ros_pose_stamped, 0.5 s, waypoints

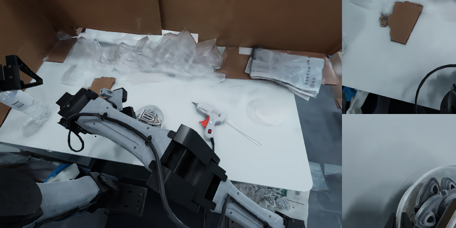R 245 217 71, 46 -10 -88, 27 -93 24, 6. L 206 417 299, 44 10 -89, 27 -96 2, 98. Camera 55 -1 556, 42 16 -89, 18 -98 -9
right_pose: {position: {x: 0.2454, y: 0.2167, z: 0.0707}, orientation: {x: 0.957, y: 0.162, z: 0.223, w: 0.088}}
right_gripper: {position: 0.0060}
left_pose: {position: {x: 0.2063, y: 0.4170, z: 0.2993}, orientation: {x: -0.963, y: -0.133, z: -0.233, w: 0.020}}
left_gripper: {position: 0.0982}

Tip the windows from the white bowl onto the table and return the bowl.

right_pose: {position: {x: 0.2489, y: 0.2312, z: 0.0790}, orientation: {x: 0.954, y: 0.156, z: 0.244, w: 0.074}}
right_gripper: {position: 0.0000}
left_pose: {position: {x: 0.2060, y: 0.4169, z: 0.3011}, orientation: {x: -0.962, y: -0.132, z: -0.237, w: 0.025}}
